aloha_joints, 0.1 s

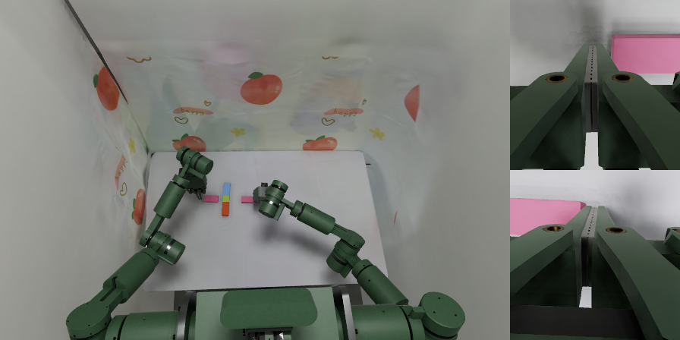R joints 149 -112 29 53 36 -84 -116, 498 -4 19, 22 20 -96, 0 -98 -20, 0. L joints -134 -105 118 -63 -11 111 -31, 515 250 36, -7 0 -100, -4 -100 1, 0. Camera 41 21 1271, 43 -1 -90, -3 -100 0
[-2.332, -1.836, 2.051, -1.105, -0.198, 1.943, -0.537, 0.00, 2.595, -1.948, 0.510, 0.927, 0.624, -1.469, -2.032, 0.00]

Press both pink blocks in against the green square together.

[-2.317, -1.833, 2.056, -1.094, -0.194, 1.918, -0.533, 0.00, 2.606, -1.992, 0.523, 0.867, 0.608, -1.453, -2.044, 0.00]
